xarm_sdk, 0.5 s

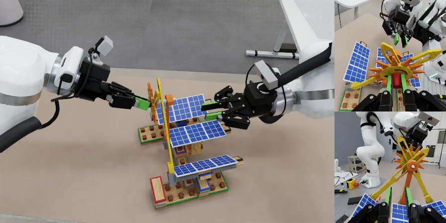R 432 -101 229, -31 95 2, 95 31 2, 30. L 418 67 262, 5 -89 -45, -83 -29 47, 18. Camera 7 -29 738, 63 5 -77, 8 -100 0
right.set_servo_cartesian([432.1, -101.0, 228.9, 48.3, -88.4, -120.0])
right.set_gripper_position(285)
left.set_servo_cartesian([417.6, 67.0, 262.0, 134.0, -49.1, -32.7])
left.set_gripper_position(176)

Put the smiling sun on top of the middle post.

right.set_servo_cartesian([432.0, -101.1, 228.7, 50.0, -88.4, -121.6])
right.set_gripper_position(292)
left.set_servo_cartesian([368.7, 50.8, 263.4, 134.2, -49.1, -32.6])
left.set_gripper_position(0)
